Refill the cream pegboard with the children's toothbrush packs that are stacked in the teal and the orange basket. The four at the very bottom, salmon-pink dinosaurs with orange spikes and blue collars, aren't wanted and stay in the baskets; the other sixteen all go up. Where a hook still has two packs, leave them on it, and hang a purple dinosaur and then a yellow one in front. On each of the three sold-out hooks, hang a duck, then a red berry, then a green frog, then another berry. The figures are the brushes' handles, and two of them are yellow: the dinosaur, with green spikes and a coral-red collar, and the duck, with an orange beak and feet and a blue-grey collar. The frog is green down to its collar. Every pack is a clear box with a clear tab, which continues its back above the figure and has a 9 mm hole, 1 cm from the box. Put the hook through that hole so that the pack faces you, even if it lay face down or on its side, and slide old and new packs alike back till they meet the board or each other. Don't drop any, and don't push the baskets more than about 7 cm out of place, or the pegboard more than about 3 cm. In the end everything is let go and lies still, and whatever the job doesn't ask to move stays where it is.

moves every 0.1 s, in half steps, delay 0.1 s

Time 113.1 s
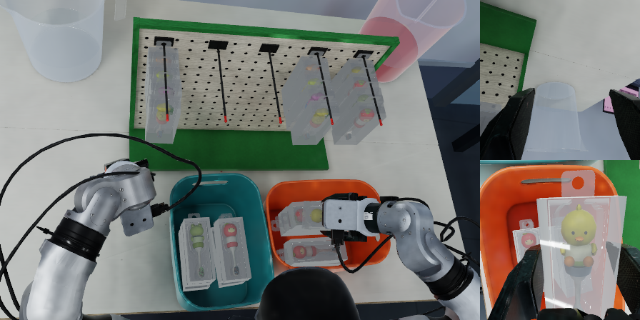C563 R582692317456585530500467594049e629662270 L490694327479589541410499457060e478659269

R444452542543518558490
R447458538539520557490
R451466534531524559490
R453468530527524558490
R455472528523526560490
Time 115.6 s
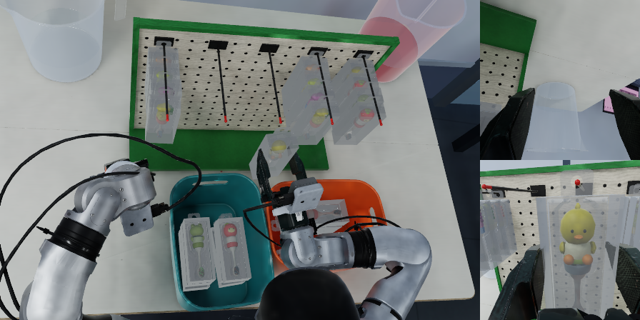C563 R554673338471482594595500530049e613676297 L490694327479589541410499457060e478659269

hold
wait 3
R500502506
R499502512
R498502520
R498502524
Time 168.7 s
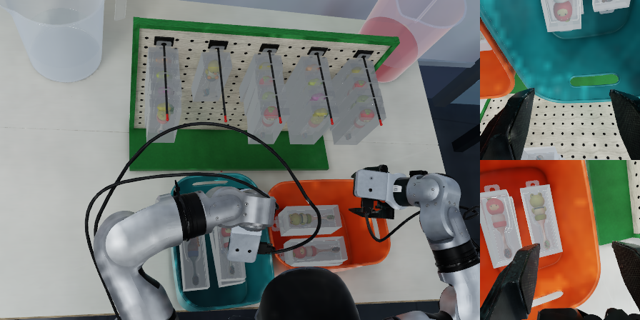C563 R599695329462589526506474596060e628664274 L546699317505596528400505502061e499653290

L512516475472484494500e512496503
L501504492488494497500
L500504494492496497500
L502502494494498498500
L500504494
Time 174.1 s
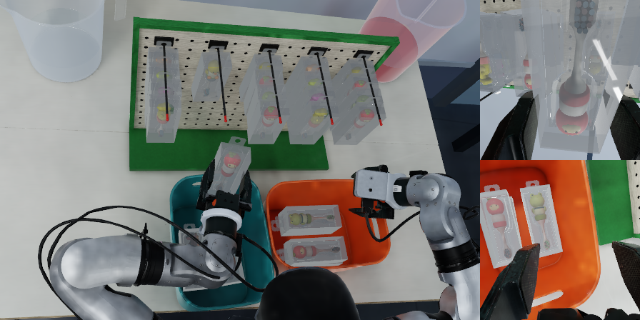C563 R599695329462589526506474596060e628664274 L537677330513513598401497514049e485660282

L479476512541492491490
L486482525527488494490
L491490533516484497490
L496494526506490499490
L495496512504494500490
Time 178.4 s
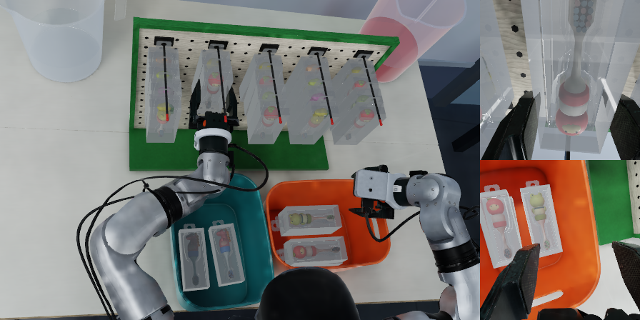C563 R599695329462589526506474596060e628664275 L529676369496492600400499496049e495671294

R443534491491484483500 L500498500500498500520
R431542488486480471500 L500500470496500500517
R441536487483484460500 L505512438490502501500
R471520492488492471500 L514522407472504500500
R496510498495500486500 L525534396454506498500
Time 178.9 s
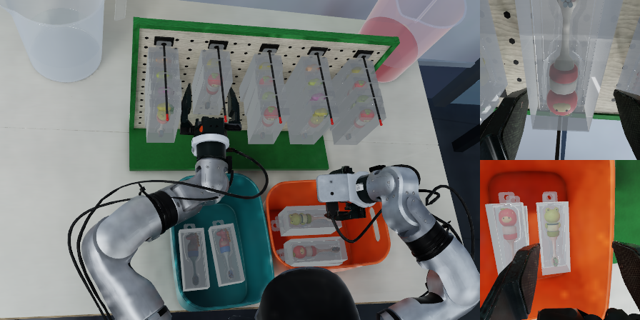C563 R587701327474595514489483598060e624664283 L528674363494494600400500494067e493668291

R508502501 L519542393438504495500
R504500500 L513550395432502494500
L486556406428496494493
L461558418426492494493
Re498488496 L423560431424484492495
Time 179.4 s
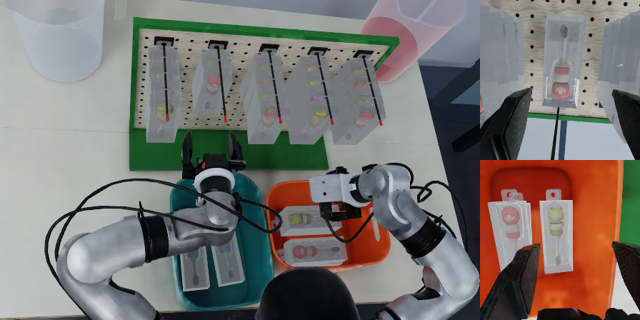C563 R587702327477597513489484598060e623663285 L527678343493533594400504492064e486659283

Re496486496 L405564440423480490500
L388566449425474488500
R500506498 L382562452429472486500
L375562454431468486500
R498496502 L371562453433466488500
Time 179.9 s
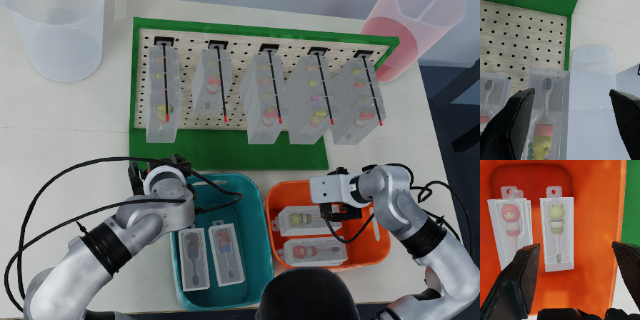C563 R587703327478597513489485598060e623662284 L503687332482575564405504469061e479657270

R498496502 L418546467454478492500
L461530481474490496500
L493520489488500499500
L499518492490500499500
L501518492492502501500
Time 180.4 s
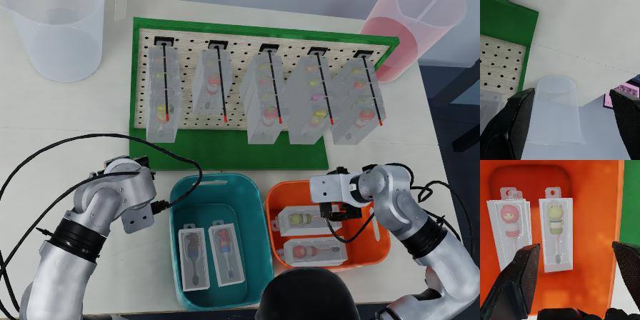C563 R587702327478597513489484598060e622662284 L490691328479587545410500457061e478658269

L500518494492500501500
L500514496494502501500
L500508496
L500504498
hold
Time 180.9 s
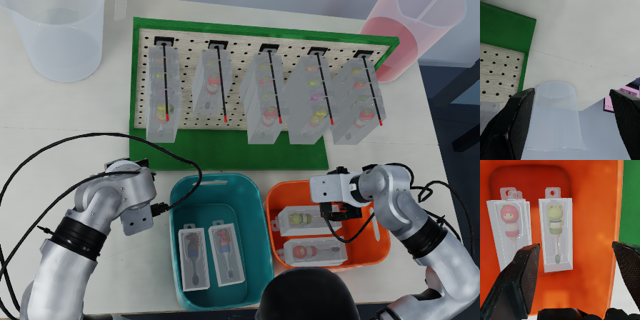C563 R587702327478597513489484598060e622662284 L490693327479588542410498457061e478658269

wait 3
R500532500494500498500
R498564500490498497500
R500588498488498499500
R500590498490500499500
R500590498
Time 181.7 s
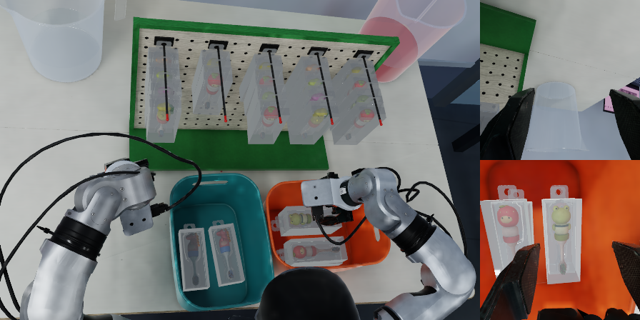C563 R587713327479597508489489599060e622665286 L490694327479588541410498457061e478658269

R498590500
R500580500
R498570500
R502550500
R502536500
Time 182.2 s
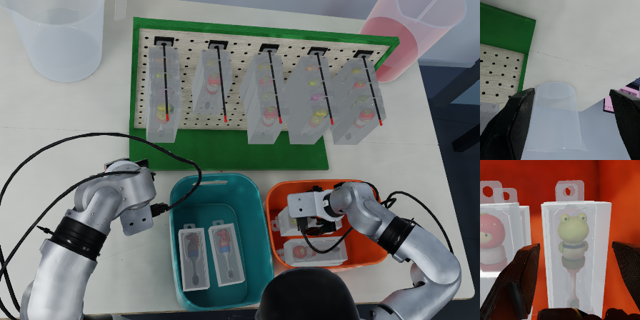C563 R587731326479598506489492599060e621671289 L490694327479589541410498457061e478658269

R502518502500500500460
R502508500500498500460
R502504498500498500460
R502504496500498498460
R504504496500500498460
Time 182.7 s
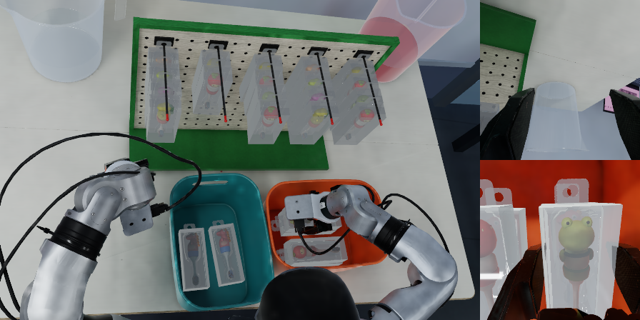C563 R587734327478597506489491599050e621673290 L490694327479589541410498457061e478658269

R504504496
R504504496
R504502498
R502502498
hold
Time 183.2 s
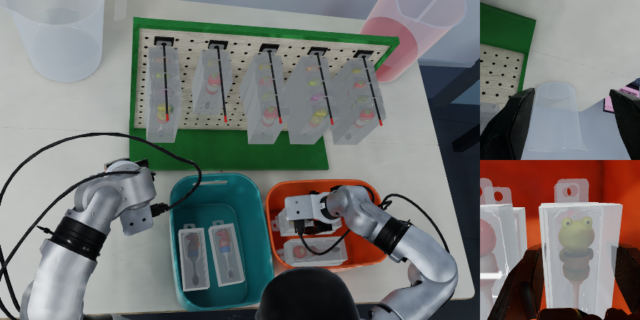C563 R587734327479597507488491599049e621672289 L490694327479589541410498457061e478658269

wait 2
R502454498
R500406498502500500490
R496366502506498502490
R488360501506496504490
R480368500511496511490
R472374504518496520490
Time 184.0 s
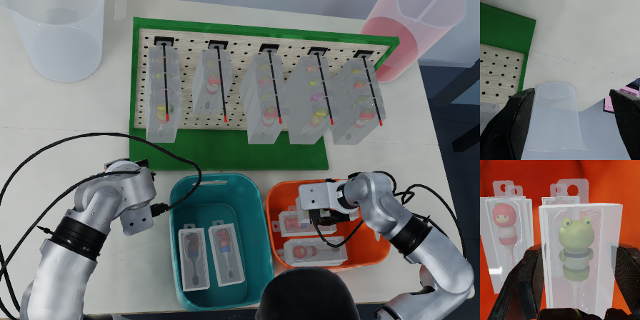C563 R588716327480598508489489599049e622666286 L490694327479589541410498457061e478658269

R449390508535494537490
R427400510548492552490
R415416509553494561490
R409422508551498564490
R409434504545504566490
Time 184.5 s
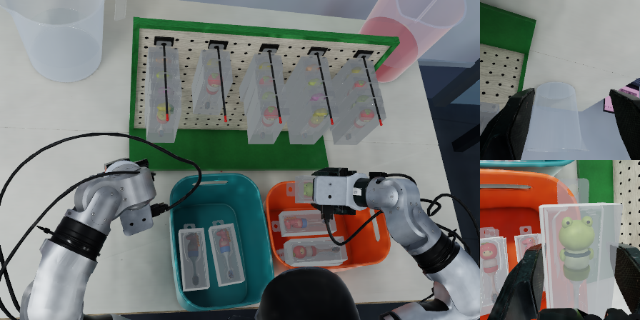C563 R578693329453581535497459591049e626663279 L490694327479589541410498457061e478658269

R413440505539508565490
R417448503533512565490
R422450502527516566490
R428454500521518566490
R430456500515520565490
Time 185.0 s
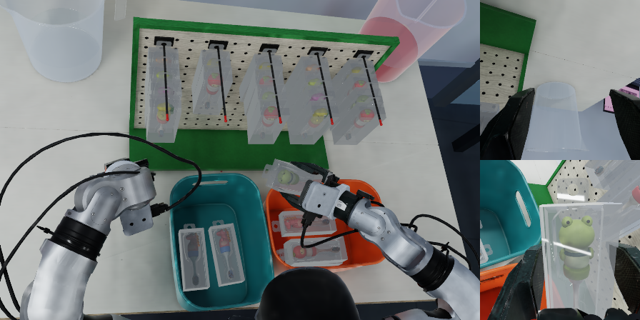C563 R562685330430542558529443577049e628665276 L490694327479589541410498457061e478658269

R432460498511520565490
R436462499507524565490e475544564
R440462501503526564490e460554575
R440452501503526564490
R441446505503530564490
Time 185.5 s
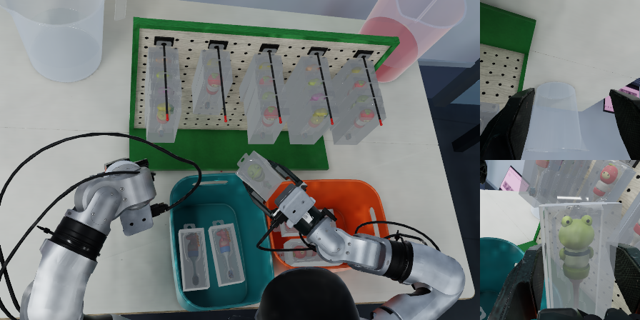C563 R546681330430508571564462567049e621674288 L490694327479589541410498457061e478658269

R441456505497530566490
R449464512497534560490
R458468521496536554490
R475476532499540534490
R490482543502542518490
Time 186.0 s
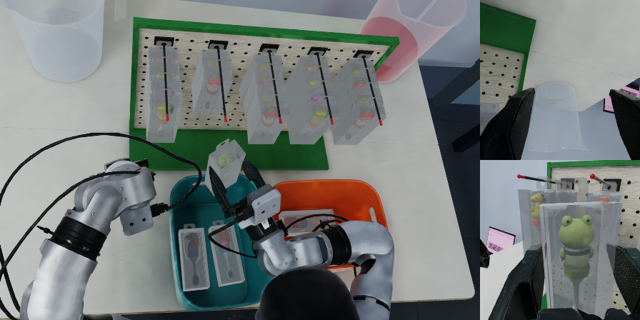C563 R532675331449485585586495551049e600686302 L490694327479589541410498457061e478658269

R503484534505530506490e457512504
R503488516504514504490e480512500
R506484504504506504490
R502482500504502504490
R500484498
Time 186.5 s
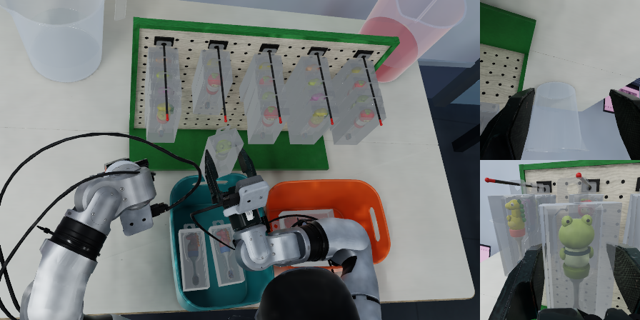C563 R532675336464483592593498536049e592689304 L490694327479589541410498457061e478658269

R498486498
R498488498
R498492498
R500494500
hold
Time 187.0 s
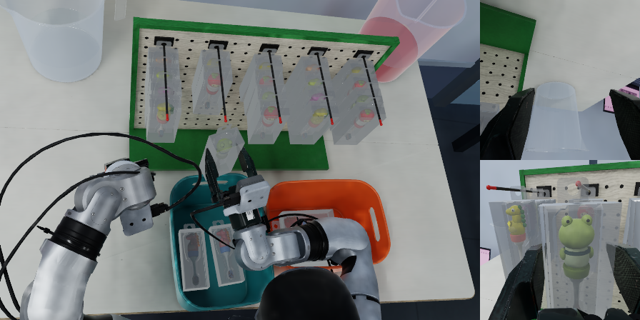C563 R531673336464482592593499536049e591689304 L490694327479589541410498457061e478658269

hold
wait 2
R502496502
R504494502
R504496502
R500500502
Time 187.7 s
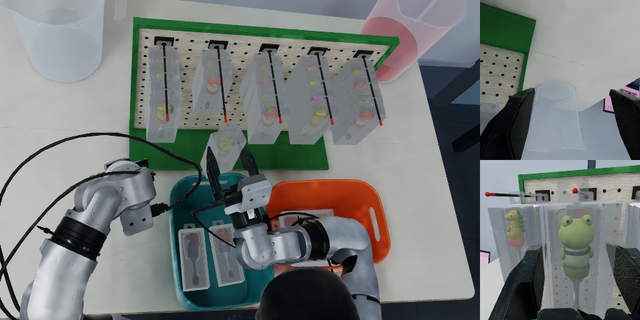C563 R532672336465480592593500536049e592688304 L490694327479589541410498457061e478658269

R497502508
R497504516e500514496
R498504526e500516496
R500504530
R500502522
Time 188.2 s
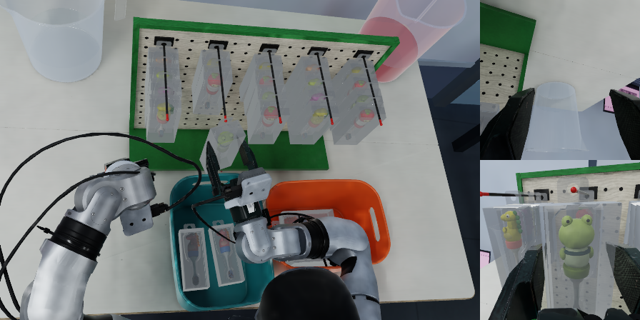C563 R532672339464481591593500536049e592690304 L490694327479589541410498457061e478658269

R499504510
R500504502
hold
hold
hold
hold
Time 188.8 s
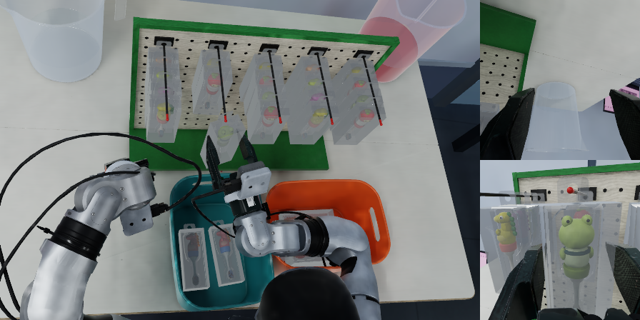C563 R532672341465481592593500536049e592690304 L490694327479589541410498457061e478658269

hold
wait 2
R499500512
R498500524
R497500536500510500490
R497500540500520500490
